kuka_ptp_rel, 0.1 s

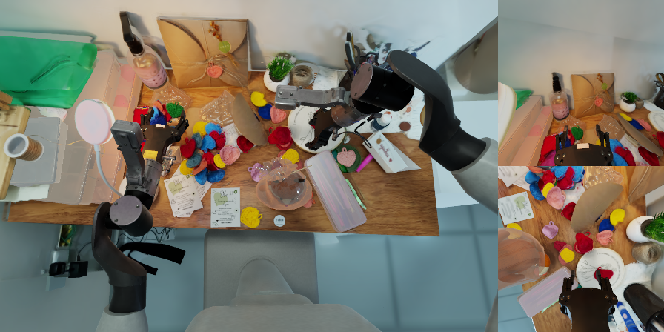R joints 59 43 -68 -96 5 58 68, 423 -132 79, 5 24 -97, 97 -22 -1, 54. L joints 20 12 -2 -119 -11 25 -4, 467 220 121, 95 -15 -29, -16 -99 0, 71. Camera 193 29 756, 22 0 -98, -4 -100 -1

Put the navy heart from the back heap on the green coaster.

R: PTP_REL {A1 0.65, A2 -1.96, A3 -0.43, A4 2.53, A5 -0.26, A6 -0.27, A7 0.06}
R: GRIP(53.2)
